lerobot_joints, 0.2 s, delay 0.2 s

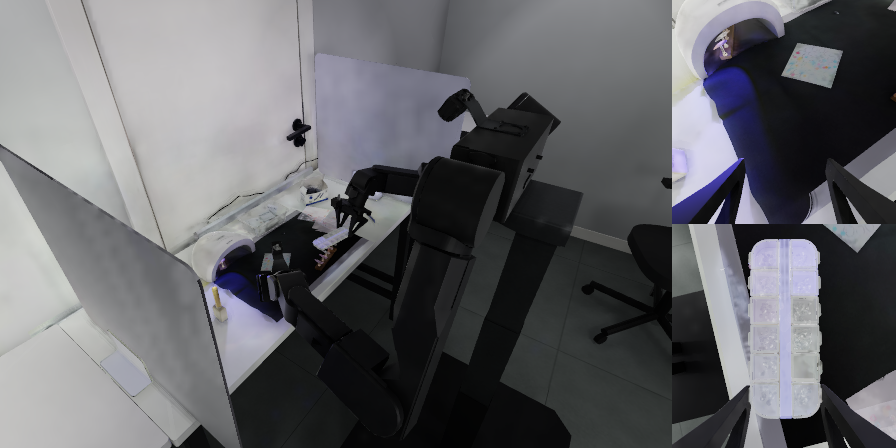R joints -30 26 37 -87 -43 45 72, 415 -92 74, 12 44 -89, 98 -22 2, 51. L joints 0 -26 -3 102 24 -25 -47, 418 230 82, 69 -36 -63, -53 -84 -10, 62. Camera -128 712 760, 48 -67 -56, -81 -58 0
{"right_j1.pos": -29.9, "right_j2.pos": 25.8, "right_j3.pos": 37.3, "right_j4.pos": -86.9, "right_j5.pos": -43.3, "right_j6.pos": 45.4, "right_j7.pos": 72.1, "right_grip.pos": 51, "left_j1.pos": -0.4, "left_j2.pos": -25.8, "left_j3.pos": -2.9, "left_j4.pos": 102.2, "left_j5.pos": 24.3, "left_j6.pos": -24.7, "left_j7.pos": -47.3, "left_grip.pos": 62}

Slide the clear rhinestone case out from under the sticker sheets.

{"right_j1.pos": -38.0, "right_j2.pos": 18.9, "right_j3.pos": 44.9, "right_j4.pos": -75.8, "right_j5.pos": -43.5, "right_j6.pos": 55.0, "right_j7.pos": 69.0, "right_grip.pos": 47, "left_j1.pos": 3.5, "left_j2.pos": -31.2, "left_j3.pos": -6.3, "left_j4.pos": 98.6, "left_j5.pos": 29.2, "left_j6.pos": -32.6, "left_j7.pos": -51.3, "left_grip.pos": 62}
